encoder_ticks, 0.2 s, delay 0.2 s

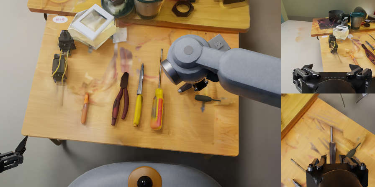R joints 4 53 -62 100 150 35 81, 471 -146 46, 23 -16 -96, -83 -55 -11, 35. L joints 115 -80 -74 -137 -14 33 44, 304 329 153, 79 -21 -57, -27 -96 -3, 102. Camera 98 10 979, 34 -1 -94, -2 -100 0
2090,2651,1339,3190,3752,2446,2968,35,3355,1139,1212,493,1894,2427,2548,102

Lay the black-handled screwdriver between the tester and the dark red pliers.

2076,2654,1335,3169,3750,2435,2948,36,3355,1139,1212,493,1894,2427,2548,102
